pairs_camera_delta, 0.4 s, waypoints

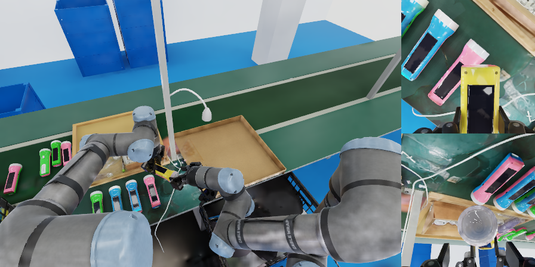R -99 170 886, -65 8 76, -61 53 -58, 67. L -198 155 944, -1 72 70, 45 -62 64, 41. Camera 962, 1 -70 -72

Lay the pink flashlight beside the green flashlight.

R: position x=+0 y=+0 z=+0 grip=-1 | L: position x=-137 y=+34 z=+0 rotation rx=+1.7 ry=-26.5 rz=-27.6 grip=-40
